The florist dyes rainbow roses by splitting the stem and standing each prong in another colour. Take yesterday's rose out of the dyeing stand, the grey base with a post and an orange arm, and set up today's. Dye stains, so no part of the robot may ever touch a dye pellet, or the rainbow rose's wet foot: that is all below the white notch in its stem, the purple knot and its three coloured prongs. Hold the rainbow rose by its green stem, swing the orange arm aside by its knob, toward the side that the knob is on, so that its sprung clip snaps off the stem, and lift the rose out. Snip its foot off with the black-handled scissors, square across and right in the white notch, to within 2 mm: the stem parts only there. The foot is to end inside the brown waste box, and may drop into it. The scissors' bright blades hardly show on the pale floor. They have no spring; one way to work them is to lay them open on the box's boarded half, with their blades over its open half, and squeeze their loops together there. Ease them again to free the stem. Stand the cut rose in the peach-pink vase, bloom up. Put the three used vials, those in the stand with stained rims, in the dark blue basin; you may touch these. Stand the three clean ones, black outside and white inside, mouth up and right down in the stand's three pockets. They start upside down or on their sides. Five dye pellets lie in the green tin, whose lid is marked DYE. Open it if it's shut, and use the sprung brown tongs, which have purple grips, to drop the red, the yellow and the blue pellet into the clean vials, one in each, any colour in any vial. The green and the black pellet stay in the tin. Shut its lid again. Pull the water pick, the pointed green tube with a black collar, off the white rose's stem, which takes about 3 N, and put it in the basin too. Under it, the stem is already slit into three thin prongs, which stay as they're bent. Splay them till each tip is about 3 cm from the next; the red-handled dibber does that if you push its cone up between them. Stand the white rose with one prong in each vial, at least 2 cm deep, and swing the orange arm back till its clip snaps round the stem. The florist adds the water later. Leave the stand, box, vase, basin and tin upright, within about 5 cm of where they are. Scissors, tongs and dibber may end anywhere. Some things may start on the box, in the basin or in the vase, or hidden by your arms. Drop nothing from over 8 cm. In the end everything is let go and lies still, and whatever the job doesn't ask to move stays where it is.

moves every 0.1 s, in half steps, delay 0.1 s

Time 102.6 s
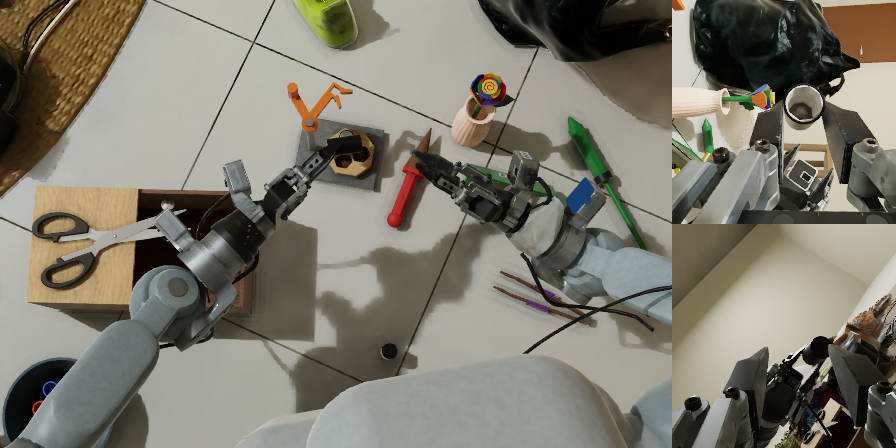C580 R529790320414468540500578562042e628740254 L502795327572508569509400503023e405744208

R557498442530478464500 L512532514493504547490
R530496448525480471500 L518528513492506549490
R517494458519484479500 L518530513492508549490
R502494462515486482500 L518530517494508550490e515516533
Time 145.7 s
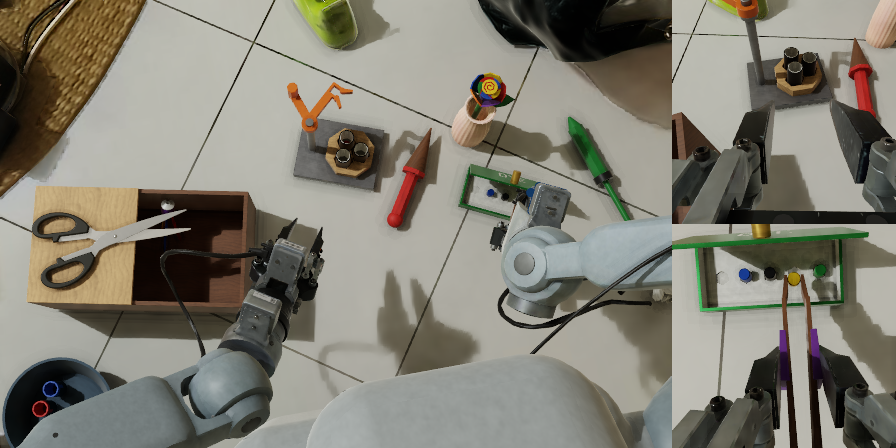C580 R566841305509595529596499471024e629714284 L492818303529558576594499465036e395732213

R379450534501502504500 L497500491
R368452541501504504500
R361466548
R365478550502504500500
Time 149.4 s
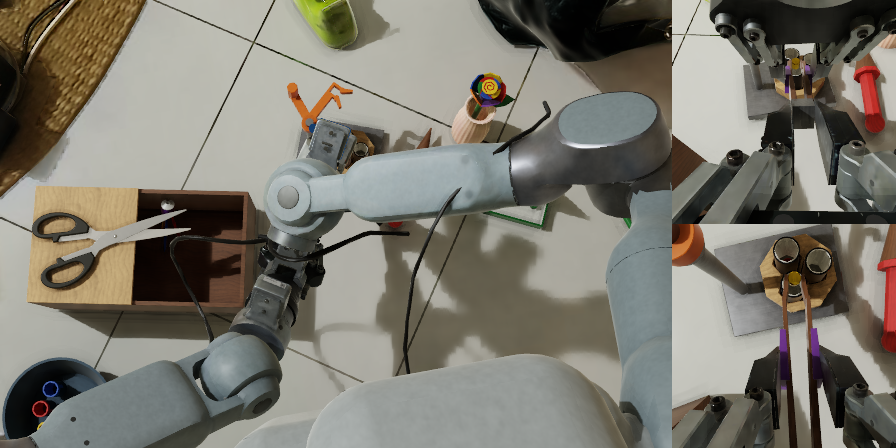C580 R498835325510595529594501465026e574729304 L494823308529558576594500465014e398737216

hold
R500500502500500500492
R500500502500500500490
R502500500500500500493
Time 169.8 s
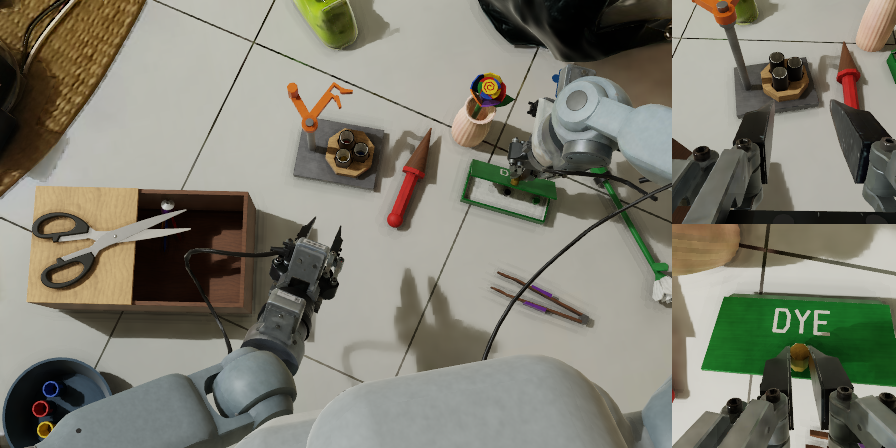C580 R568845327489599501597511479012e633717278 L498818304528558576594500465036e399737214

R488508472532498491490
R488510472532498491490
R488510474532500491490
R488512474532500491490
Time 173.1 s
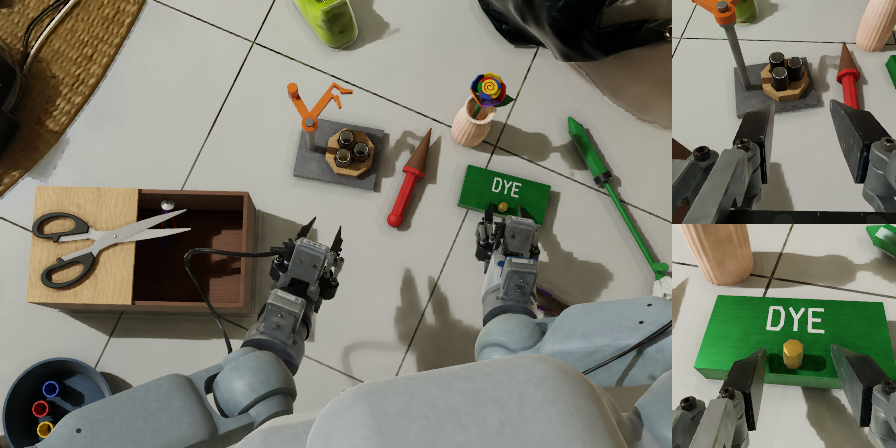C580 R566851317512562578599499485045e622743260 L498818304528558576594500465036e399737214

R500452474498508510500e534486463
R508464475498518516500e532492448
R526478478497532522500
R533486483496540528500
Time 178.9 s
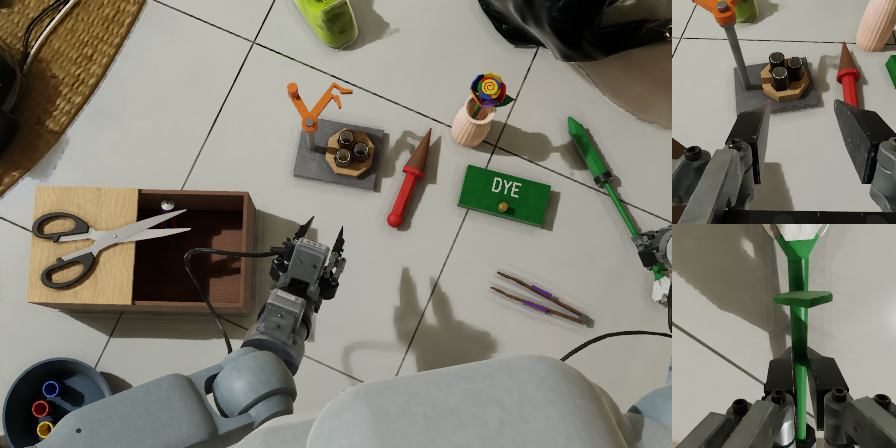C580 R619860302490596524409501458008e595759204 L498818304528558576594500465041e399737214

R500438500500498500492
R506400513502478490492
R507378523503458482492
R501374531503448478492
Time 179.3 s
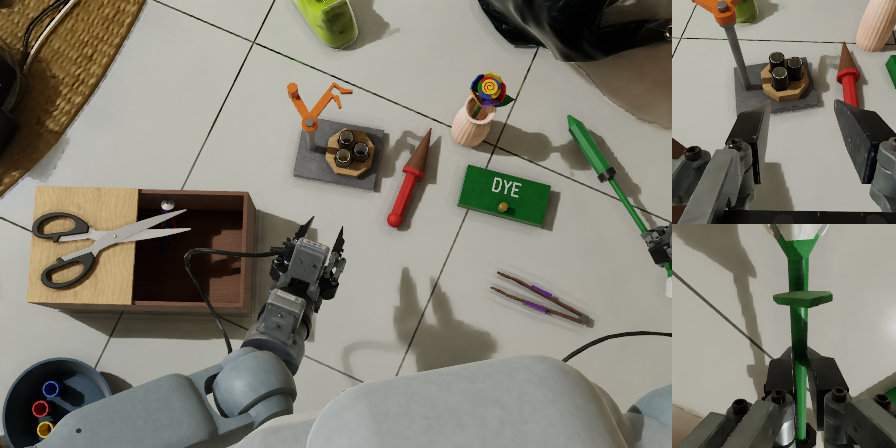C580 R620846302491597522414504449008e601756202 L498818304528558576594500465041e399737214

R500380528502444476492e580458504
R498384528502442476492e581454512
R497382530503444478492
R498388526503444478492
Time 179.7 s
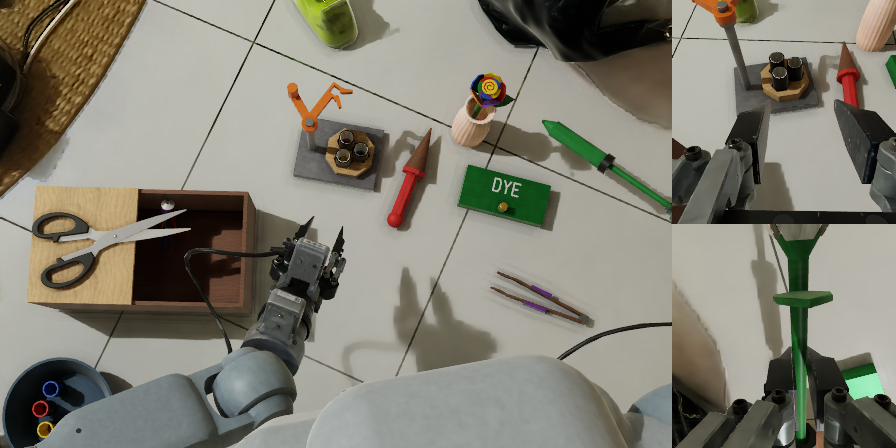C580 R622822309498598521442516420008e618746204 L498818304528558576594500465041e399737214

R496394526501442478492
R494406525502442476492e599404539
R490416525502444476492e597394541
R485432518500444476492
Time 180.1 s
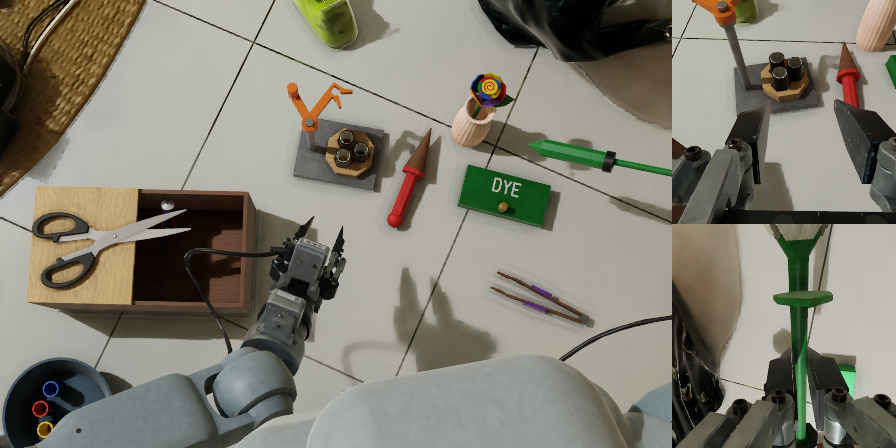C580 R622801316505597523482524405008e636731211 L498818304528558576594500465041e399737214

R481440517499444478492
R479454519501444478492e554408545
R477462521501444478492e551400548
R474476512497446477492
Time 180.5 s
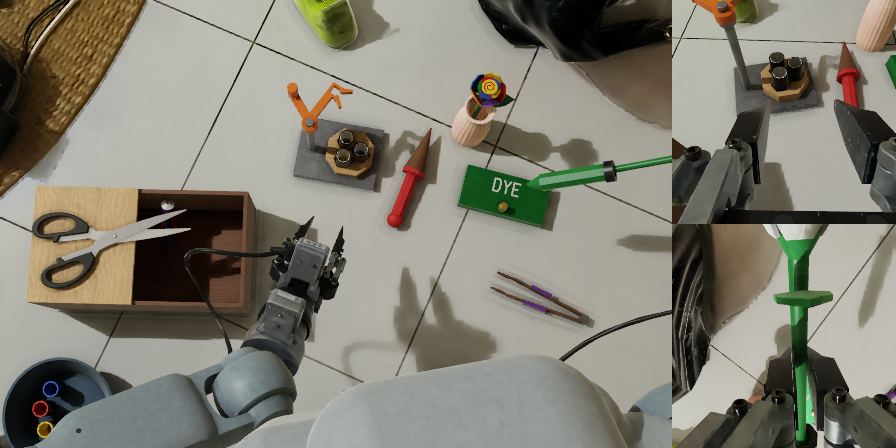C580 R618789322511595528526524406008e648714219 L498818304528558576594500465041e399737214

R472486512499450480492
R476494511500460486492
R481498505500470490492e515448533
R481500507500468488492e514442539
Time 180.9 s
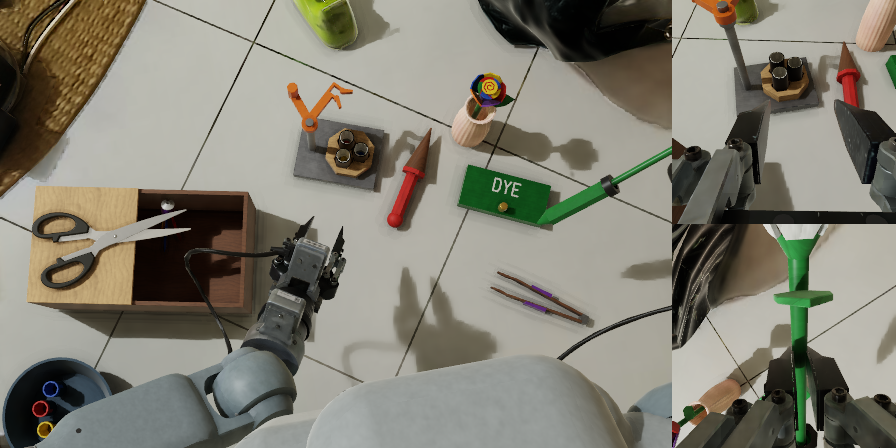C580 R613785325514594532557519420008e653702228 L498818304528558576594500465041e399737214

R474500510500462486492
R463502517504454486492
R454502523508446489492
R441502525512448502492
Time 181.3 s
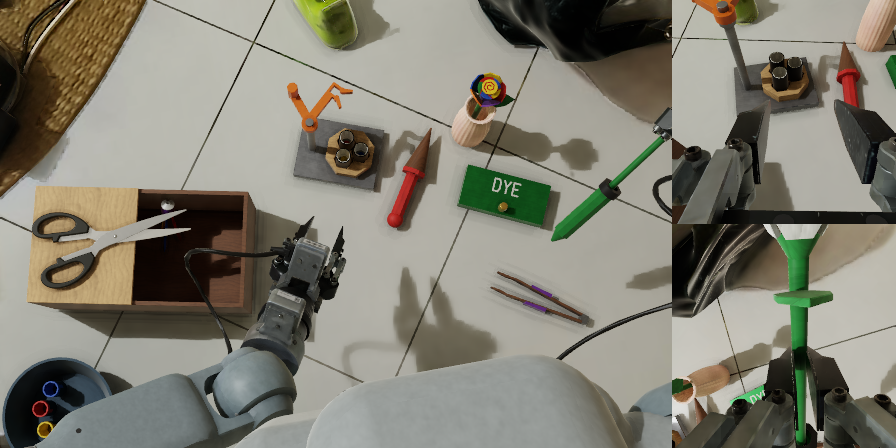C580 R606785330512591539580514442008e655692234 L498818304528558576594500465041e399737214

R433504528516452513492
R447502526515470521492
R462502521510486526492e490546448
R473500520510494526492e487546452
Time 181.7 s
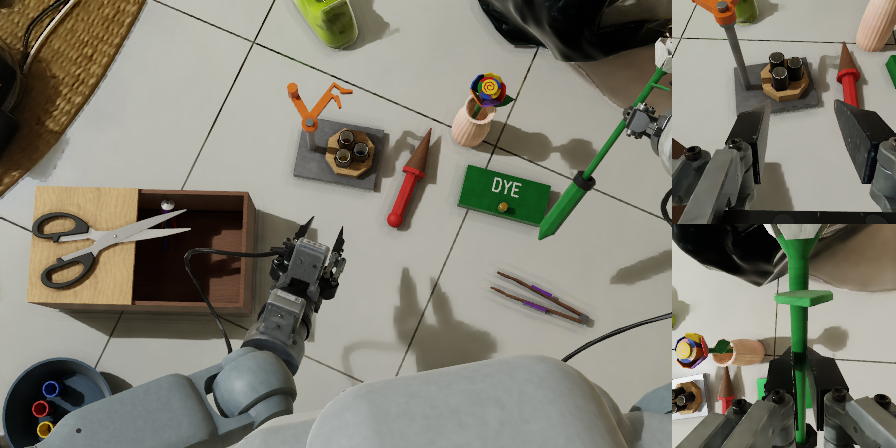C580 R593785336490586550591528470008e654696229 L498818304528558576594500465041e399737215

R473500518512498526492
R456498524515496537492 L507472509503506505500
R438502525515494547492 L515444519504514511500
R425504529518494551492 L527402533510524516500
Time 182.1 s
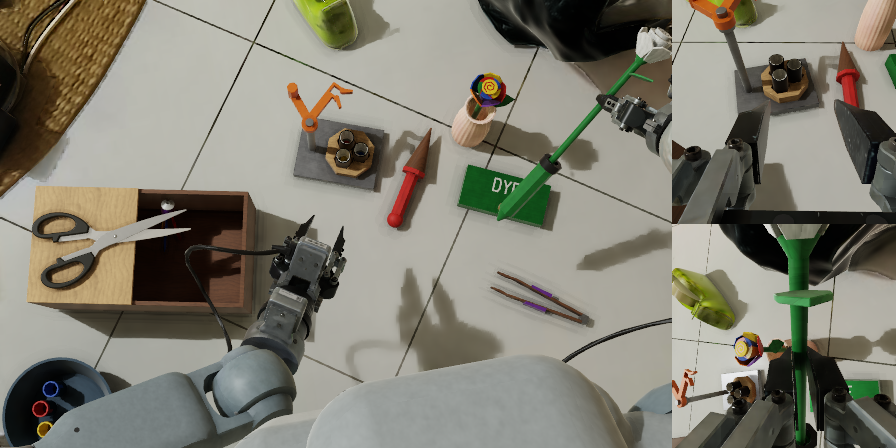C580 R584784341467575557582553478008e651705221 L499815304529559575593503462041e398736216

R413504529518494553492 L534376540513530518500
R399504527518494553492 L542386545515534521500
R393504528520494554492 L543406547517534523500e497488548
R395504524516494551492 L539446546515534522500e502492553
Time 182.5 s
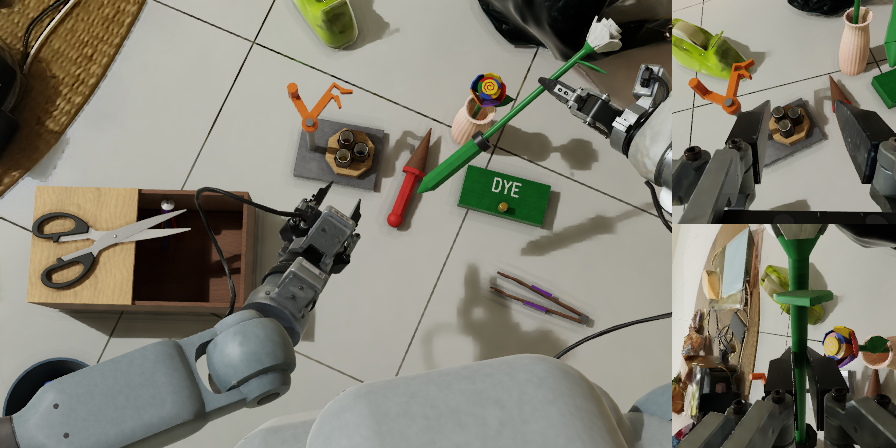C580 R564783346438547563556583493009e646719220 L505795311536558573580521444041e395732224

R403506524515494545492e445588526 L538472544513534520500
R430504520511496532492e460560526 L523494536511524518500
R454506511507498521492 L516500527508516513500
R481502507502500510492 L509504509503508507500
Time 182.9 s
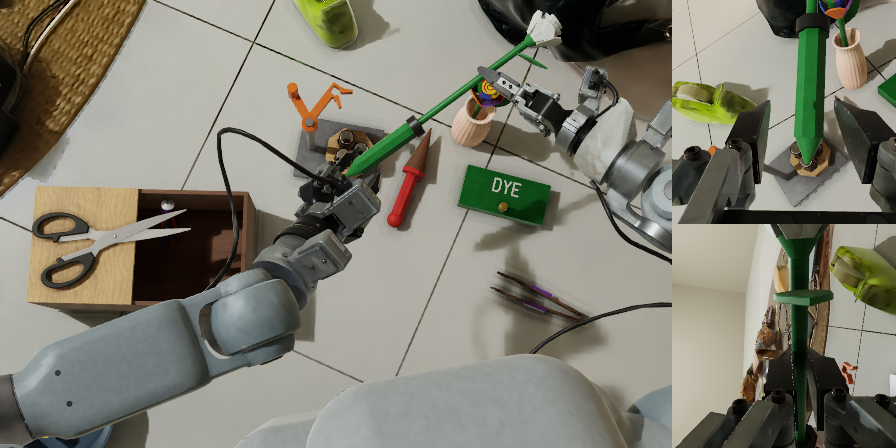C580 R546783350426521564530595504009e636735223 L512790319543557570563536431041e395730233

R493504503 L501502506e500492516
Le498494512
hold
hold
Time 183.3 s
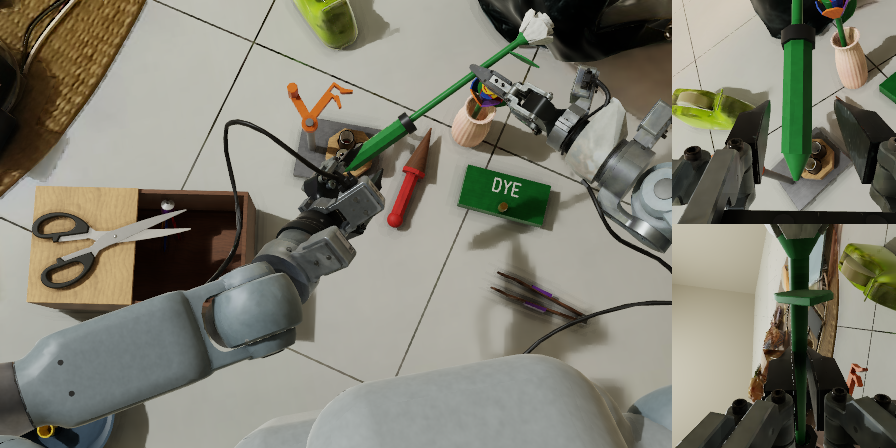C580 R545784351425518564527596504009e634737224 L513790320544557569561538430041e396729236

hold
L505508509
L509518518498502502500
L509524524
L506524525
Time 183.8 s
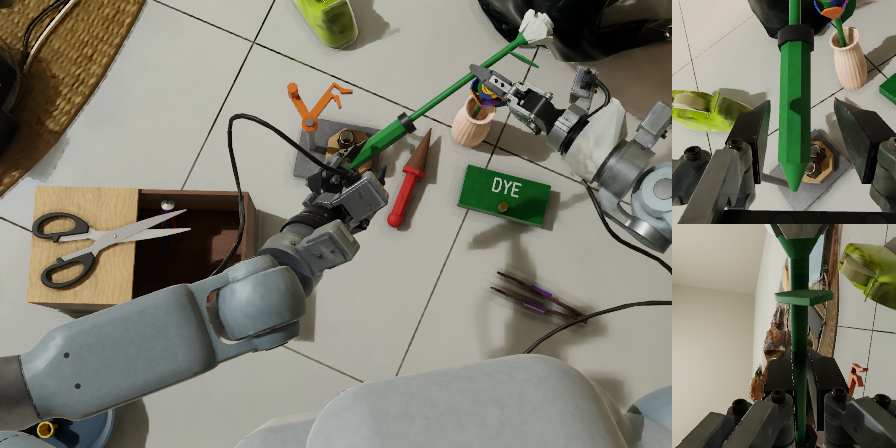C580 R545784351425518564527596504009e634737224 L514793323544558569560538430041e397730239

L507524521e510496530
L505522519500502502500e507492531
L500512512
L499504504
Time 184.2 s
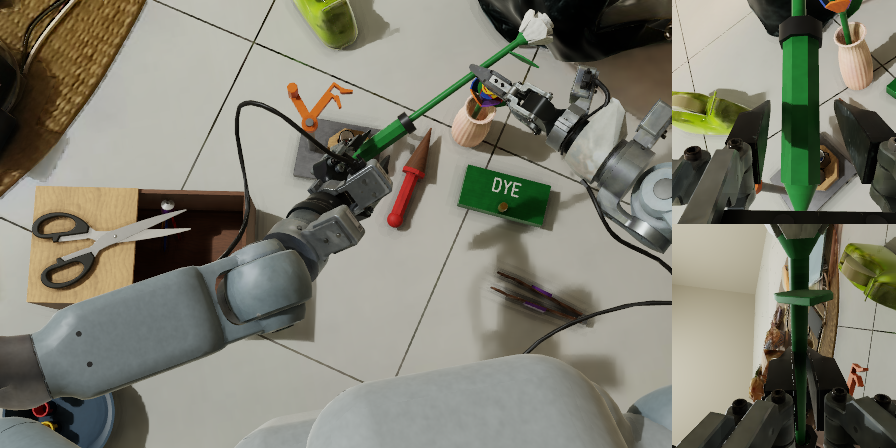C580 R545784351425518564527596504009e634737224 L515796326544558568560538429041e399730243

hold
hold
L502500500500500500460
L502500500500500500460
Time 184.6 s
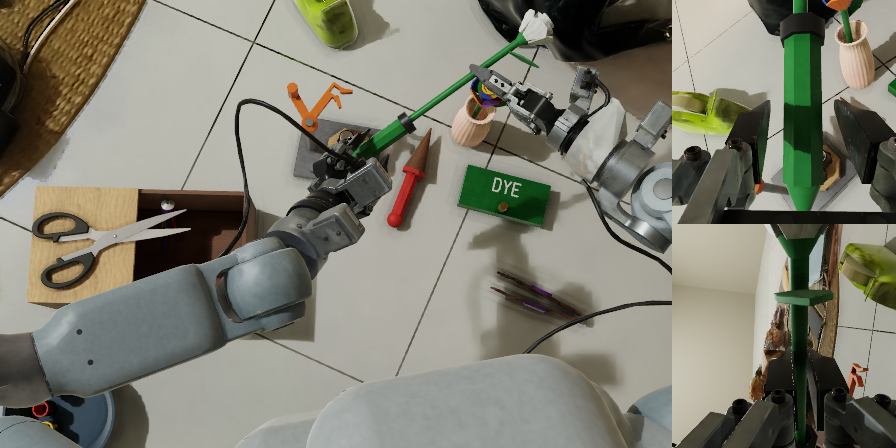C580 R545784351425518564527596504009e634737224 L516797326544558568560538429035e399730244

L500500500500500500471
L498500500500500500477
L498500500500500500477
L498500500500500500477
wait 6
L491504495
L482506487
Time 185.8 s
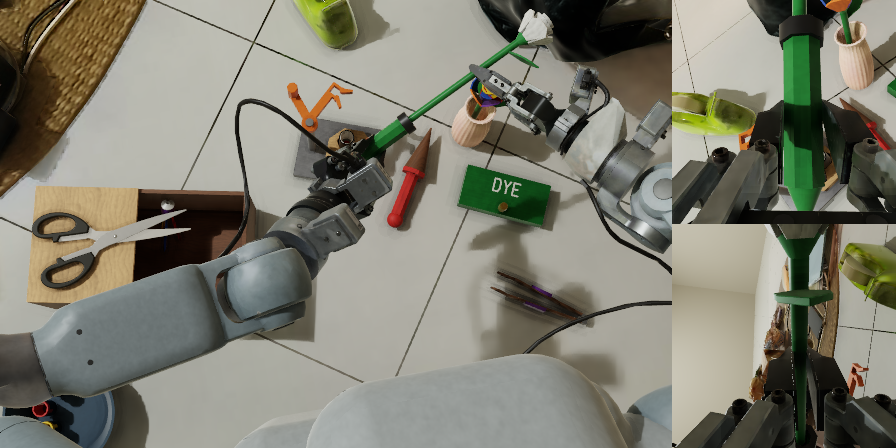C580 R544784350425518564527596504009e634738224 L515796326544558568560538429024e399730243

L476512482
R504500501 L477512480
L479508481
L477508480e481478489
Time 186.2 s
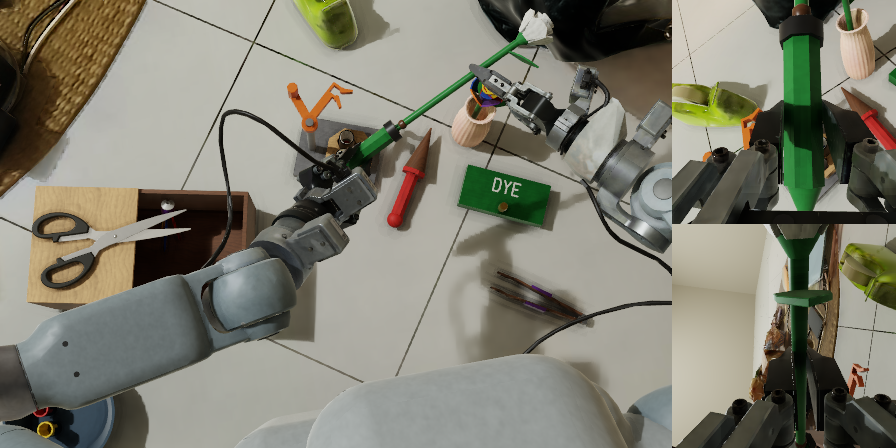C580 R544783351425518564527596504009e634738224 L510798324544558568560538429024e395727240

L466512473e475470480
L454516467
L449518462
L449518460
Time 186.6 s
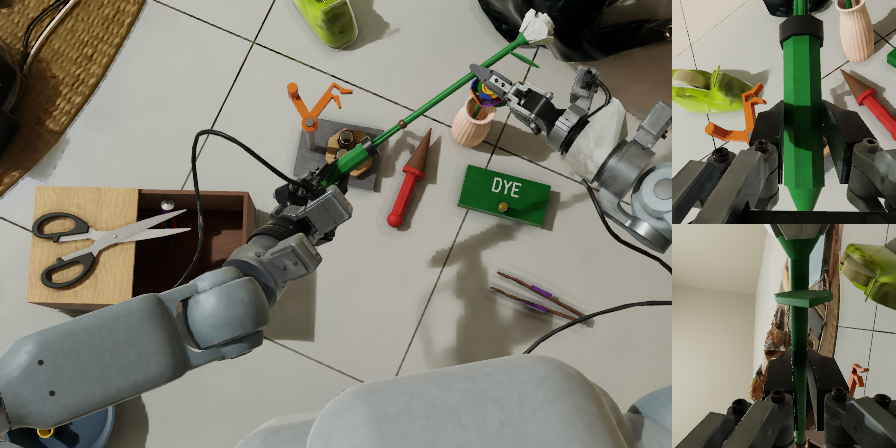C580 R545783351425518564527596504009e634737224 L502800318544558569560538429024e390721235

L457516465
L466514471
L485506481
L497502491
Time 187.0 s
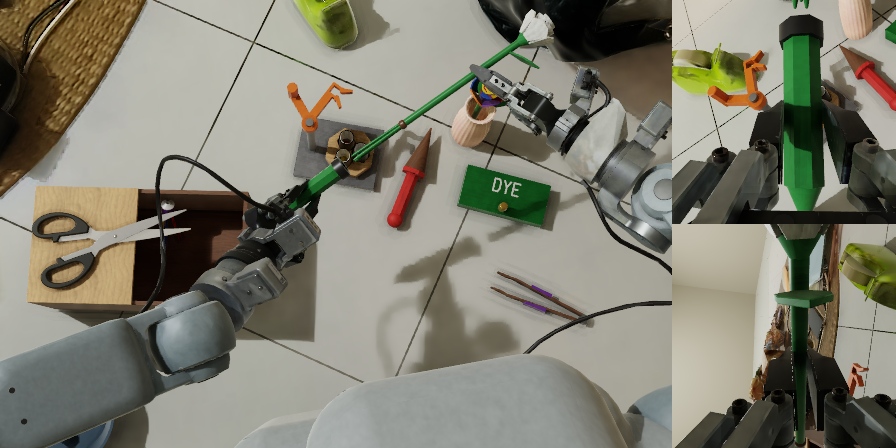C580 R545784350425518564527596504009e634737224 L493803312544558568560538429024e386716228

L505498497
hold
L504500499
L504500499
L504500499
L504500499
L504500499
hold
